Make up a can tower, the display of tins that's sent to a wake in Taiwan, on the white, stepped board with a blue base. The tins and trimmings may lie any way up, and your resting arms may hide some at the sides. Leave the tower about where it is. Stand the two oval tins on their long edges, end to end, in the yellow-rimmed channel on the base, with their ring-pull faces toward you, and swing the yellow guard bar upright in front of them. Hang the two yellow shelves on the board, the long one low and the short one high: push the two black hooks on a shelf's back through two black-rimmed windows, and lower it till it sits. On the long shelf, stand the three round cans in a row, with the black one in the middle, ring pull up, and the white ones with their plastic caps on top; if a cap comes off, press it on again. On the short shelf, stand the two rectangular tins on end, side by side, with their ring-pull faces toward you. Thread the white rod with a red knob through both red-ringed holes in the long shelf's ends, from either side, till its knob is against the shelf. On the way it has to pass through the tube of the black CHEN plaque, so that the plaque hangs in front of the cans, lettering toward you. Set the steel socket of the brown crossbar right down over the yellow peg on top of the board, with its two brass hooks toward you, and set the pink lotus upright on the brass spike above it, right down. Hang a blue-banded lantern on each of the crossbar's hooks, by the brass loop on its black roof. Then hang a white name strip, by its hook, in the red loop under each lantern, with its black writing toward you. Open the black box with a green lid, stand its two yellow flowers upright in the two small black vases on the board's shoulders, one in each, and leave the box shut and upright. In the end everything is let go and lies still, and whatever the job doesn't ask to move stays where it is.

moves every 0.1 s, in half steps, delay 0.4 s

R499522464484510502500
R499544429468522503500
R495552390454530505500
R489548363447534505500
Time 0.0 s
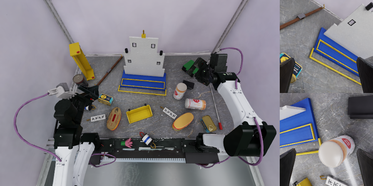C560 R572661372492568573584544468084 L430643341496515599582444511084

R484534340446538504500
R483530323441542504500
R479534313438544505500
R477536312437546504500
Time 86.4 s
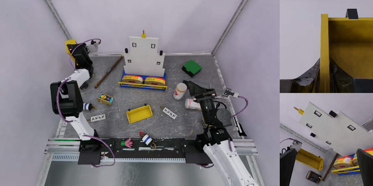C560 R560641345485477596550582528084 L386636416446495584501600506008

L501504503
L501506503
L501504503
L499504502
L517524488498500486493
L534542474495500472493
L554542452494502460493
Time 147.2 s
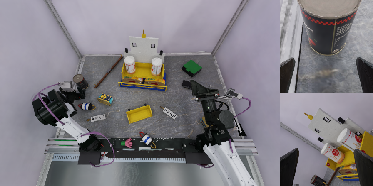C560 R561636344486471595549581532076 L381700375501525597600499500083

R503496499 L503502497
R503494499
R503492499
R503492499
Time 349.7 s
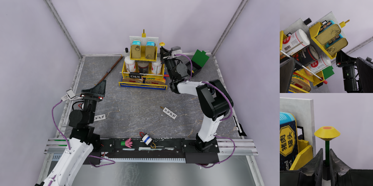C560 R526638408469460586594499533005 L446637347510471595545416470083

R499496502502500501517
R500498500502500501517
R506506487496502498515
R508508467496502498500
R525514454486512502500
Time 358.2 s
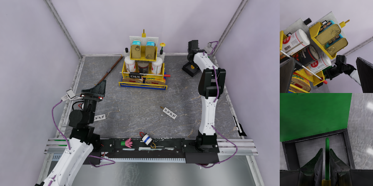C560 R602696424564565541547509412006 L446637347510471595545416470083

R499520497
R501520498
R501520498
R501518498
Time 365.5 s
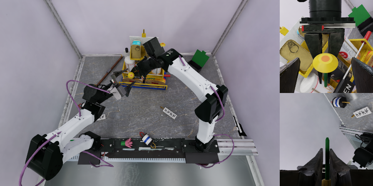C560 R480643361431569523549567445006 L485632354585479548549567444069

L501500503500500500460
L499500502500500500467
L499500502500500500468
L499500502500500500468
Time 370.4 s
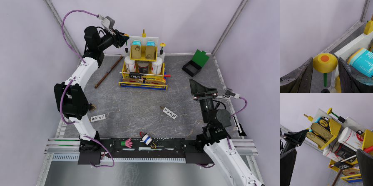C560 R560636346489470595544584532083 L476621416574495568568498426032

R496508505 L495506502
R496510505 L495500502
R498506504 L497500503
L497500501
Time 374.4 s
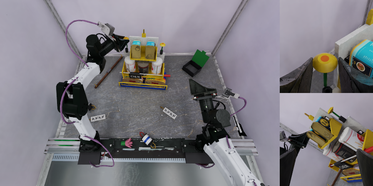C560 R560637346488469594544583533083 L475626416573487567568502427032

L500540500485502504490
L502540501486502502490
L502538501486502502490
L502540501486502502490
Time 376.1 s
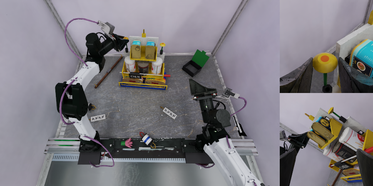C560 R560637346488469594544583534083 L475626416572491569569500428032

L503494493494502504490
L504492495494502504490
L504492495
L503480497
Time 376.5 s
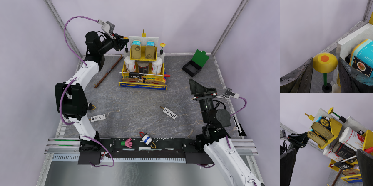C560 R560637346488469594544583534083 L475627416572494569569498428032

L507456499512504497490
L507456499513504495490
L507456499515504496490
L507456499515504496490
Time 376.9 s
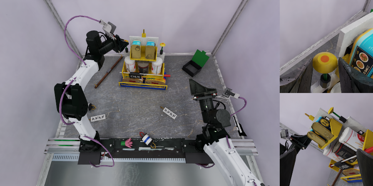C560 R560637346488469594544583534083 L474632416572504570570494429033

L507456499515504496490
L507456499515504496490
L507458499515504496490
L507462499515504496490
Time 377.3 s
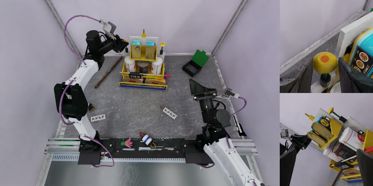C560 R560637346488469594544583534083 L474632416572504570570493429033

L506468501512502497490
L504474502510500498490
L501480503508500497490
L501488503507498499490
L499502502
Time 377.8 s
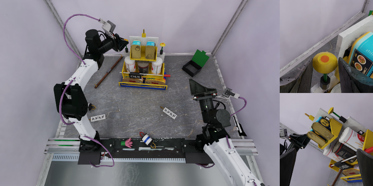C560 R560637346488469594544583534083 L474629416573502569569494428033

L497512503
L497516503495496502490
L497518503495496502490
L497518501495496502490
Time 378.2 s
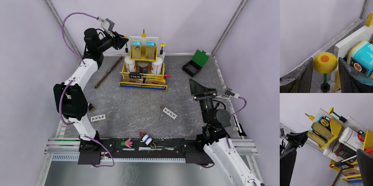C560 R560637346488469594544583534083 L475624416574497568568497426033

L497518501495498502490
L500516500495498502490
L501516498495500502490
L501512498
L501508498
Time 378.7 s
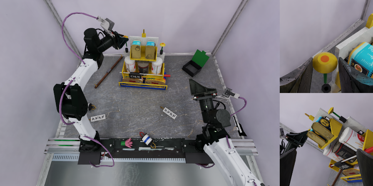C560 R560637346488469594544583534083 L475624416573496568568498427033

hold
hold
hold
hold
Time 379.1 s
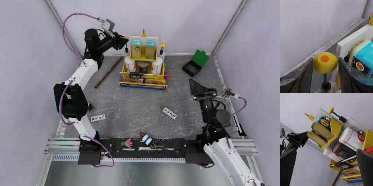C560 R560637346488469594544583534083 L474626416572498569569496428033

hold
L499512497497500501490
L500528496493500501490
L500534496493500501490
L500536496490500502490
L500542496488500501490
L499548497486500502490
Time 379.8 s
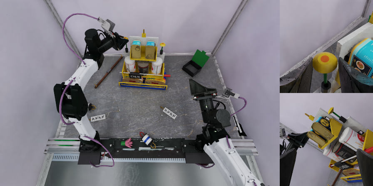C560 R560637346488469594544583534083 L474627416572499569569496428033

L504548500486500507490
L507546503487502509490
L507540508491502511490
L509538509493502510490
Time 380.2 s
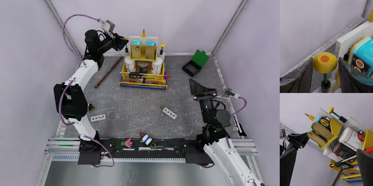C560 R560637346488469594544583534083 L474627416572498569569497428033

L507536508493502506490
L506532507497500501490
L504516506
L501500503
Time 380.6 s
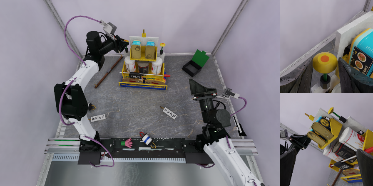C560 R560637346488469594544583534083 L475632415572503569569498428033

hold
hold
hold
hold
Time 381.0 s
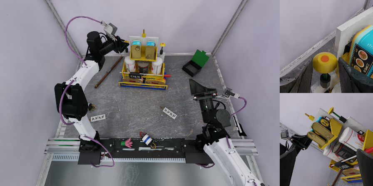C560 R560637346488469594544583534083 L475632415573503569569498427033

hold
hold
hold
hold
hold
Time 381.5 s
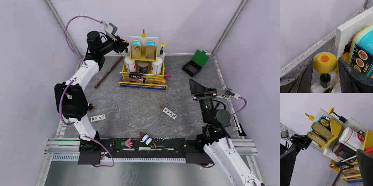C560 R560637346488469594544583534083 L475632415572504569569498428033

hold
R496500498500498500460 L502498501500502500524
R495498498500496500460 L503496499501502498524
R500492515499494502460 L487500481502504501523
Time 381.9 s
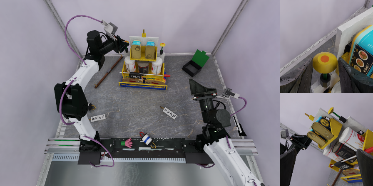C560 R560637346488469594544583534083 L475632415572505569569498428033

R504486530497492501460 L469500462504506502500
R519494559488496497460 L443516446492498507500
R525502577483496494476 L419524437483490514500
R537508593479500493500 L384532430476478524500
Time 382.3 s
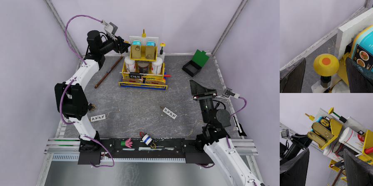C560 R560636346488469594544583534043 L475633416572506569569497428055

R544510603475502491500 L366542427472474533500
R554520610470504489500 L352562425470474537500
R559526612466506487500 L346576424469476539500
R562532611465508486500 L345598426467478540500
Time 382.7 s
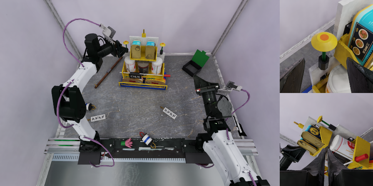C560 R566637356492478597546585523000 L469637411572513569570494428056

R563530609463508485500 L350608428467482540500
R565532608462508487500 L358622432466486537500
R569532605461510489500 L362630436464488536500
R571538600463514490500 L368632443462490536500
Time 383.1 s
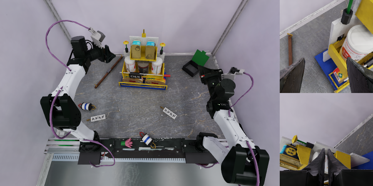C560 R577641375498496600550587505000 L449644402559532574579496438056

R569542595460516491500 L371634451459490537500
R566546587460514491500 L383646458456492535500
R568546583460516491500 L394644463454494534500
R565548575463516490500 L427626476456498530500
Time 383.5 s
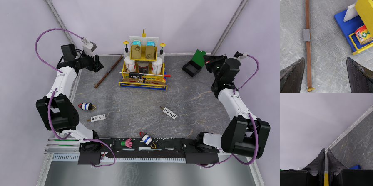C560 R589641394505511599553584488000 L427659395545553572584500446056

R558552570462514492500 L456608487459500528500
R553558563462514492500 L483580499467500520500
R551560558462514492500 L499562506475500513500
R545564551462514492500 L514544513486504507500
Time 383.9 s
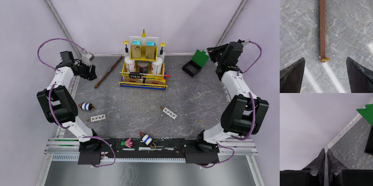C560 R598643410511525596554580473000 L412682390533574558587500450056

R540568547463512490500 L516534514497504503500
R532570541465512491500 L508520506
R524574535465510491500 L502506505
R516574527467510492500
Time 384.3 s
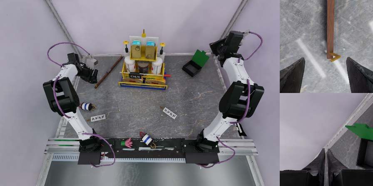C560 R606647423518537591554574460000 L409696391527586544587499450056

R514570524469510491500
R507564519475508493500 L499504497
R498558519479506493500 L499504497
R493558515488502497500 L500504496
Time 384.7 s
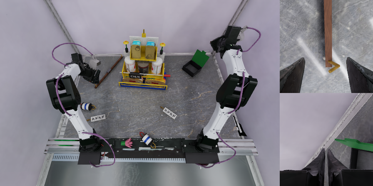C560 R612653431524547585554566448000 L410699393527586543586499448056

R490558513494500499500 L501504494
R490546508 L501502494
R490540507
R490532507 L498496499
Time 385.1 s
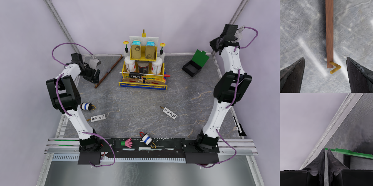C560 R615659435528554579552561440000 L410699393526586544586500448056

R489534504 L500494500
R490534502 L500494500
R490536502 L500494500
R490532502 L500494500
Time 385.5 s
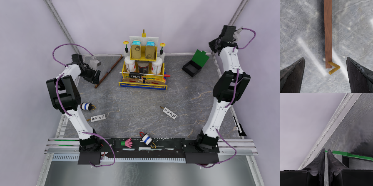C560 R615662436529554579552560440000 L410700393526586543586499448056

R490522502 L500494500
R492510503 L500494500
L500494500
R502494501 L500494500
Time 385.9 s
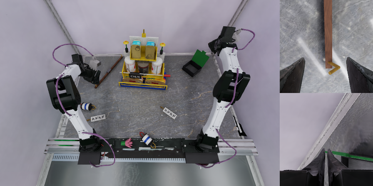C560 R615664436528555579552560440000 L410700393526586543586499448056

R504494500 L500494500
R504496500 L500494500
R504496500 L500496500
R503496499
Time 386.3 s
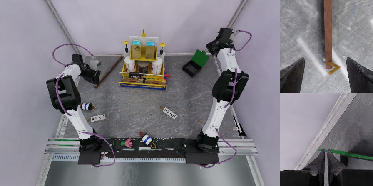C560 R613666437528556578553559439000 L410700393526586543586499448056

R503496499
R503496499
R503496499
R503496499
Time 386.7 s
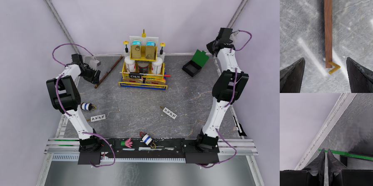C560 R613666437528556578553559439000 L410700393526586543586500448056

R504510511
R504526521504500500500
R504538526
R505546522
R505550513500500500500
R506552507497500501500
R504540506
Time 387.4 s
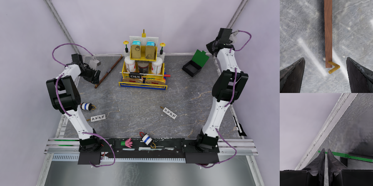C560 R613668438528555579553560439000 L410700393526586544586500449056

R505528504
R491514496501502503500
R479500488505504504500
R467500476503504503500
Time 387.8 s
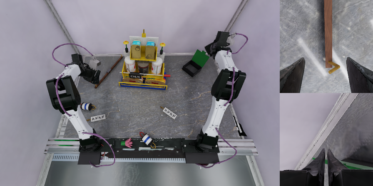C560 R614674440528554579553560440000 L410700393526586544586500449056

R454500460498504505500
R440506449493500506500
R431514443489500506500
R428526441487498505500
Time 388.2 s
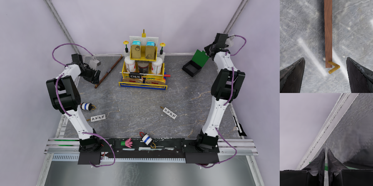C560 R614676441530552580552562441000 L410700393526586544586500449056

R428536441486498507500
R430542440486498507500
R438534443489500506500
R444512453
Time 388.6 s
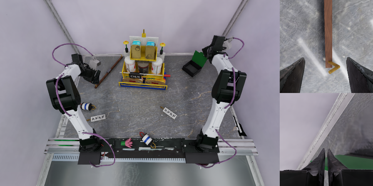C560 R608675436531551580550563441000 L410700393526586544586500449056

R448492464505502502500
R454492471508502501500
R458500477507502503500
R465522480503502503500
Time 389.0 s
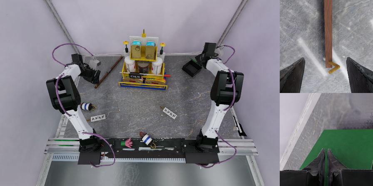C560 R598687427528561574549557435000 L410700393526586544586500449056

R468542479500500504500
R476546485
R481552489499500502500
R487550494
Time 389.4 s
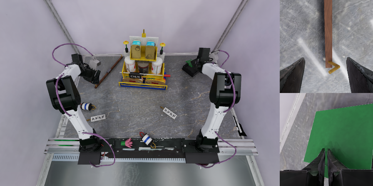C560 R592692422527562574549557434000 L410700393526586544586500449056

R490552498
R492552490493500501500
R492558479487500501500
R492526470480500500500
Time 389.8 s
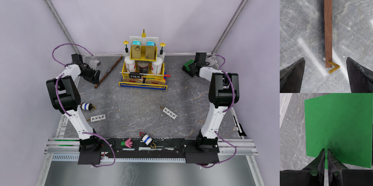C560 R589698419526562574549557434000 L410700393526586544586500449056

R490494463476500500500
R492468468478498499500
R494444473484494497500
R494444480491494496500
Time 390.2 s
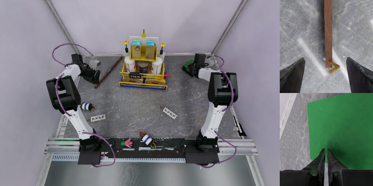C560 R589699421526559576548560436000 L410700393526586544586500449056

R494446489497494497500
R494452495
R495458498
R494460499
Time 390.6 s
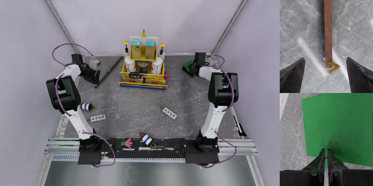C560 R589698419526565572548555432000 L410700393526586544586500449056

R495458502
R494458504
R494466504
R496484500
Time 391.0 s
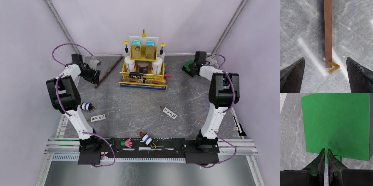C560 R589697418526566570549553431000 L410700393526586544586500449056

R495504498
R495516496
R495514498
R496514498
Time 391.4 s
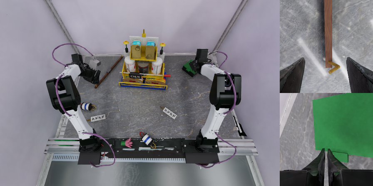C560 R589691418526564572550555433000 L410700393526586544586500449056

R498512499
R498512499
R501512498
R501512498
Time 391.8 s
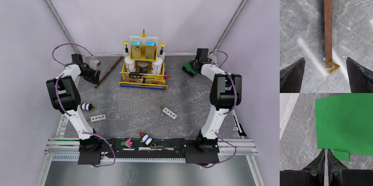C560 R588690418526564572551555434000 L410700393526586544586500449056

R501512498
R501512498
R501512498 L507522514501496503492
R501512498 L516546529502492505492
R501512498 L523566537502492505494
R501510498 L529582537
R501510498 L523580528496500500500
R501506498 L515564520495502498500
